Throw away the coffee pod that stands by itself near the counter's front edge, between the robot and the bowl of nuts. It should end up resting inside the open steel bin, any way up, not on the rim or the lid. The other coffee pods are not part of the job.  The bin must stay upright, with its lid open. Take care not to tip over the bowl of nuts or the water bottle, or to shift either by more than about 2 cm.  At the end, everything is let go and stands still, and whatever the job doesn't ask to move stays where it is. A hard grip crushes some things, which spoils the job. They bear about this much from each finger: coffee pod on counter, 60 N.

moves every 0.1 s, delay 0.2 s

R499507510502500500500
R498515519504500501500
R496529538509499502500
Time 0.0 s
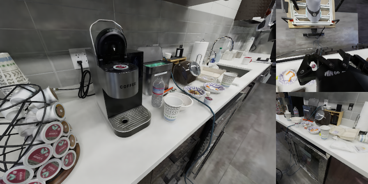C530 R619532331499594466413483454088e683449255

R497540553513498503500
R497548562517497504500
R498552566520497504500
R498553566522497505500
R498553564524497505500
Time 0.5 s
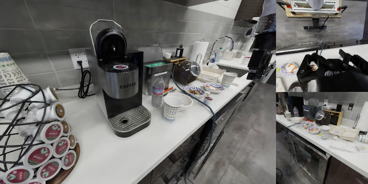C530 R616544346495598480414486451088e680448260

R498554561523496505500
R498555559523496504500
R497557553519496504500
R497558548516497503500
R498550536511497501500
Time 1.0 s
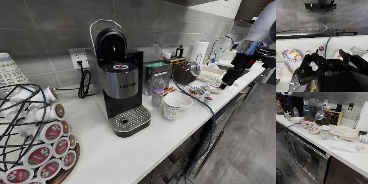C530 R613562368489599507415494447088e675448268

R499541527507498500500
R500524518504498500500
R501510512
R501500510
R501495509
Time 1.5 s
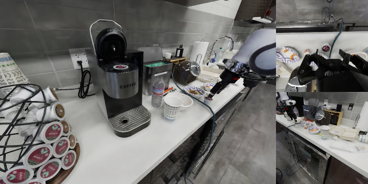C530 R612581379486597520416499445088e665451283

R501495508
R502496507
R502497505
R502499503
hold
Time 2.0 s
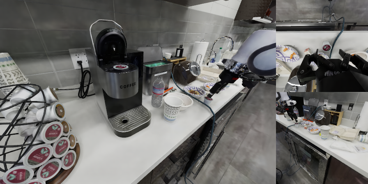C530 R612581381486597521417500444088e665451284

hold
hold
hold
R498510502
R497519504
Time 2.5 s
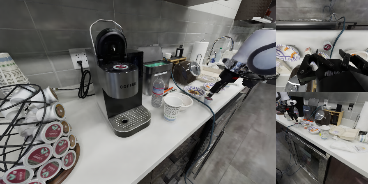C530 R612581381485597522417500444088e665451284

R496527506
R495532507
R494528507
R493523506
R493514505
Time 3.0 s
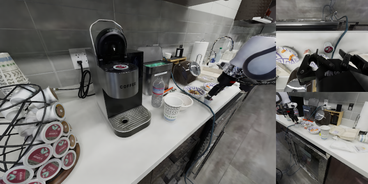C530 R612587382485596522417500444088e662453288

R494508503
R495504502
R496502501
R496501500
R496501500
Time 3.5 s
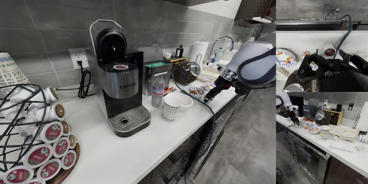C530 R612592384486597522417500444088e659455292

R496501500500500500460
R496501500500500500460
R497501500500500500460
R498501500500500500460
R499501500500500500460
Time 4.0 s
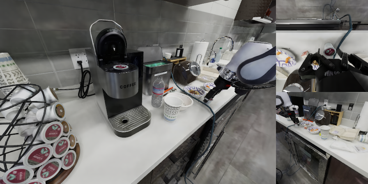C530 R611592384485597522417500444071e659455292

R500500500500501500460
R500500500499501500460
R500500500499501500460
R500500499499501500460
R501500499
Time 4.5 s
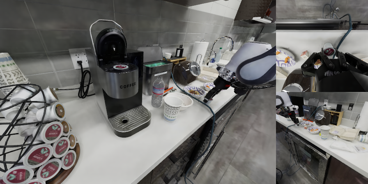C530 R610592384485597522417500444051e659455293

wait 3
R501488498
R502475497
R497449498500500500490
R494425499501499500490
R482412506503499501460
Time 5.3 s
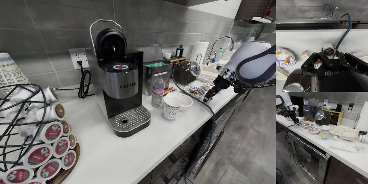C530 R610590385485597521417499445048e660455291

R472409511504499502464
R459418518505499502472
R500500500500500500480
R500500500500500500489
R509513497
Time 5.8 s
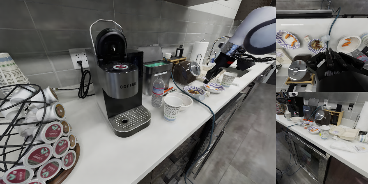C530 R601561390481595525417498445007e666451281

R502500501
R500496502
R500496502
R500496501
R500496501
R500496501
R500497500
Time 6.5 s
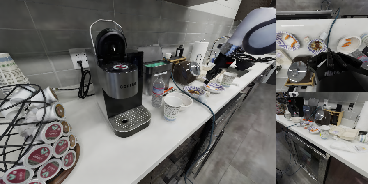C530 R602564389482596524416498445000e665451282

R500498499
R500499498
R500500497
R501501497
R501501498
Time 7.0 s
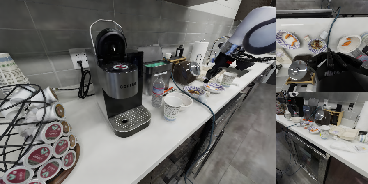C530 R602563390482595525416498445000e666451282

R502501498
hold
hold
hold
hold
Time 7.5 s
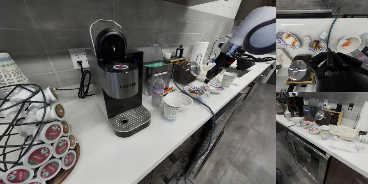C530 R602563389482595525417498445000e666451281

hold
hold
R505507501497505502540
R510513501493510504540
R514519502490515507540
R514522503487518508540
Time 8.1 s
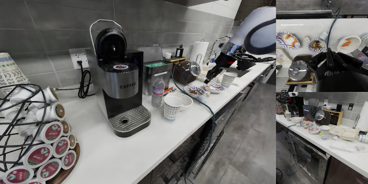C530 R603563389481595524416497446007e666451281

R513524503486520508540
R511524503485520508535
R509524503484521508526
R506523504483521509518
R503524505483522509509
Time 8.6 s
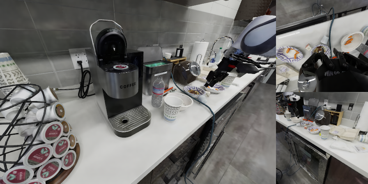C530 R608570389475595517407482467050e665451284

R501526506483522509500
R497528507484519508500
R493530507486516507500
R492522507489511504500
R492514506492507502500
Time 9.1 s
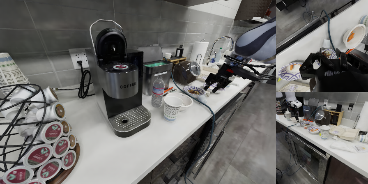C530 R611577389468594509405469492064e664453289

R492507505494505502500
R492502504495504502500
R493501503495503502500
R493501503495502501500
R495502503496502501500
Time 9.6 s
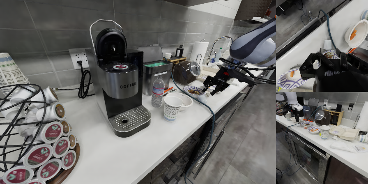C530 R611582390466594506406466501064e661455293

R497503503
R499503502
R499502500
hold
hold
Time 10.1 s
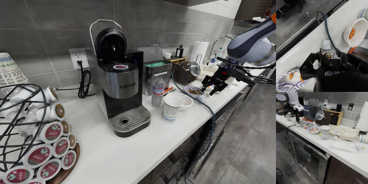C530 R609583390465594503406465505064e661456295

hold
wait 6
R499508497
R496517495499500499500
R494525495
R493532497
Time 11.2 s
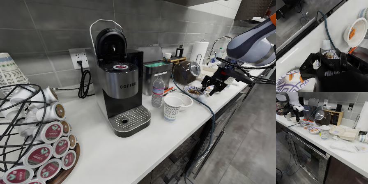C530 R609583390465594503407465505064e660456295

R493531500
R495528504
R496521506503499499500
R497515508504499499500
R498510508504499499500
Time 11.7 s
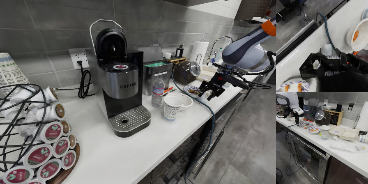C530 R606590387465594500407465507064e658458299

R499508508504498499500
R499507507503498500500
R499507507503498500500
R499507507503498499460
R500507507503498499460
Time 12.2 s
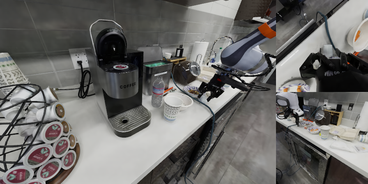C530 R606593387465594500407465508064e657459300

R500506506503499499460
R500505504502499499460
R500504502501499499460
R500504500500500499460
R501504500500500499460
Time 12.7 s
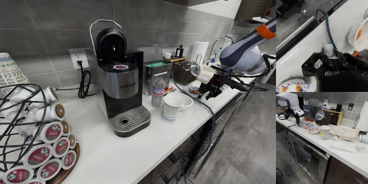C530 R606593389465594502406465505047e657459301

R501504499
R501504499
R501504499
R501504499
R502504499
R502504499
R502504498
R502504498
R502504498
R502504498
R502504498
R502504498
R502504498
R502504498
R502504498
R502504498
R502503498
R502503498499500500514
R502503498499500500511
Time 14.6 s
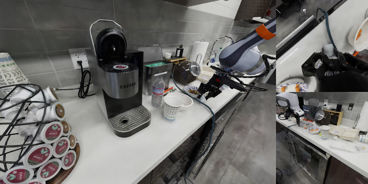C530 R605593390465594503406465505047e656460301

R502503498499500500511
R501501499500500500505
R500495501
R500495501
R500495501
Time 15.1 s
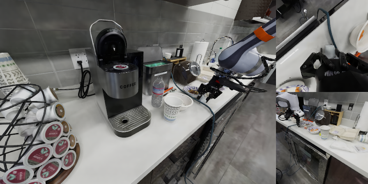C530 R606595389466594502406466505058e656460302

R500495501
R499495500
R499496500
R499496499
R498496500
R497496501
R497497501
R498498500
hold
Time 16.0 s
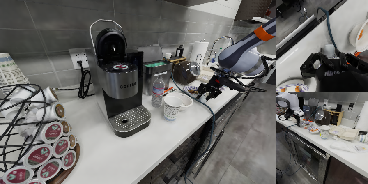C530 R605595390466594503406466505058e656460302

hold
hold
R500500500499501500460
R500500500499501500460
R500500499499501500460
R500500499499501500460
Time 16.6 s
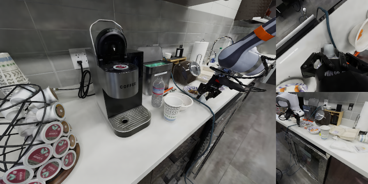C530 R605594390465594503406465504051e656460301

R500500499499501500460
R500500499499501500460
hold
hold
hold
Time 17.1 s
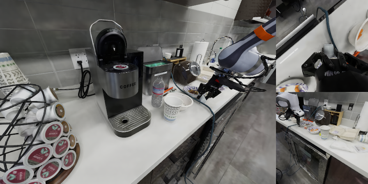C530 R605594390465594503406465505047e656460301

hold
R502493497
R504485495
R508467491
R512452487
R506433487502496498490
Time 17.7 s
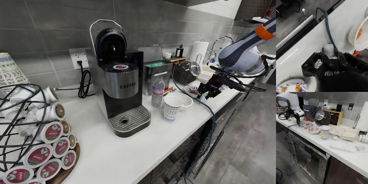C530 R605593390465594503407465506047e657459300

R500421488505494497490
R484419496509491496490
R471423504511489496490
R458433515513487495490
R450442525514486494490
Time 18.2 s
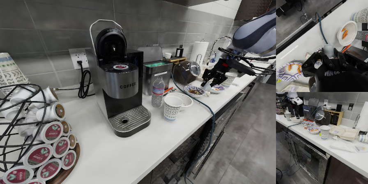C530 R603568390467594506406467498047e663453289

R443451533515485492490
R439457538516484492490
R435463544516483492490
R433467547516483492490
R430472550516484491490
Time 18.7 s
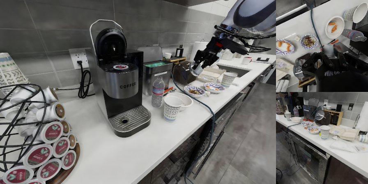C530 R585544398470593520406475475047e662452286

R427475552516484491490
R424479553514485492490
R421483554513486493490
R423489554511488494490
R424495553510490494490
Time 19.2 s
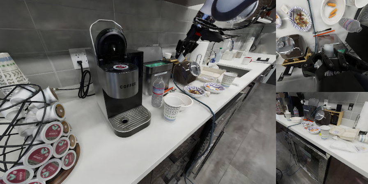C530 R560530412473590533412490454047e650460296

R437500546507492496490
R448504539505494497490
R467505529503496498490
R481504521502497498490
R490502514502497498490
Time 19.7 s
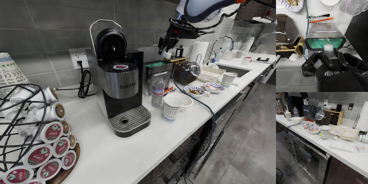C530 R539527423473588539415497447047e636474308

R494501510502497498490
R497501507502497498490
R498503506501497498490
R498504505501497498490
R498504504
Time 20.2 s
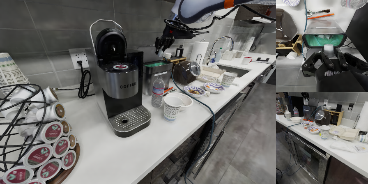C530 R535527428473588540416499446047e632481312

R499503503
hold
hold
R501498498
R501498498
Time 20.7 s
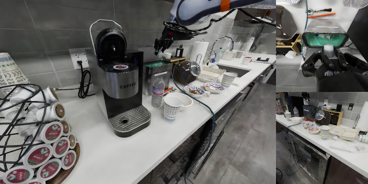C530 R534529429474588540417501444047e631483313

R501499498
R501500498
R501500498
R501500498
R501500498
R502500498
R499506507
R497512515
R494526522
R490538528500500500490
R489550524
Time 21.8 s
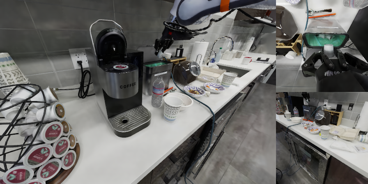C530 R534529429474588539417500444047e631484314

R489556519499500501490
R489554513
R488548510
R489539508502500503490
R491534506501500503490
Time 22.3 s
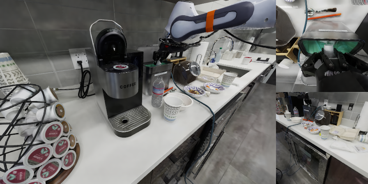C530 R535547435477590537417502445047e627495319

R493525504501500503490
R493518504502500503490
R494511503502500503490
R494506503502501503490
R495503503502501503540
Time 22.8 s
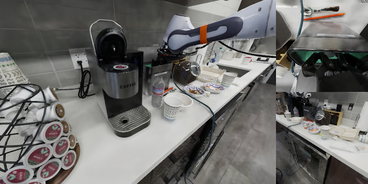C530 R533559436477590536417502444047e626499321

R495502503502501503540
R495502503501501503540
R495502503501501503534
R496503502501501503525
R496503501500501502516
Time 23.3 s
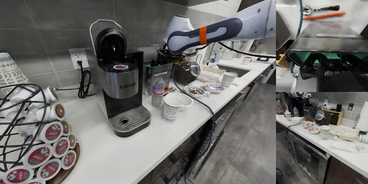C530 R533560436477590537417501444063e626500321

R498503500500501501508
hold
hold
hold
hold
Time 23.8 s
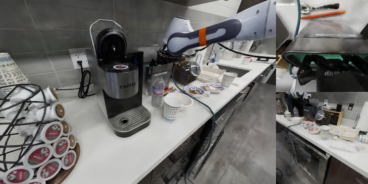C530 R532561437475589538417500445088e626500321

hold
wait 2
R500489499
R501478498
R503458496
R506442492500500500500
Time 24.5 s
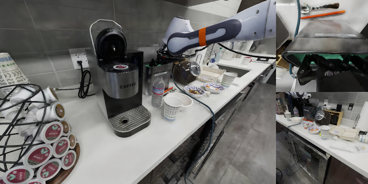C530 R532560437475589538417500445088e626499321

R510431486
R514427481499500499500
R517431477
R519437474
R519454474497500498500
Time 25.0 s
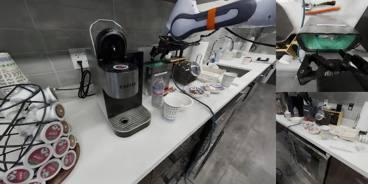C530 R532542436473587541416500445088e628493319

R518467476497500497500
R515484481497500497500
R513495485497500497500
R511502489497500497500
R509503491497500497500
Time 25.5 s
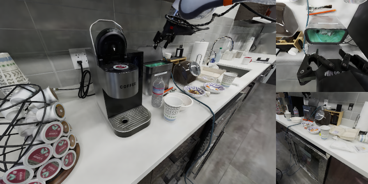C530 R535522431472586542416499445088e631483314

R508501492497500498500
R507500492498499498500
R506499492498499498500
R505498494
R503498496
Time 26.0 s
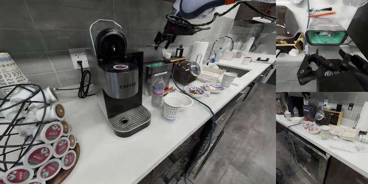C530 R536523430473587541416500445088e632481313

R501500498
hold
R498502500
R498501501
R498500501
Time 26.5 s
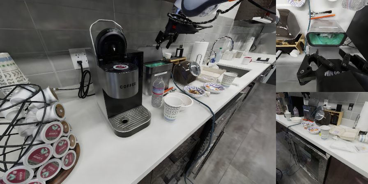C530 R538522428474588539416500445088e633480312

R499499502
R499499502
R499499503
R499499503
R499499503
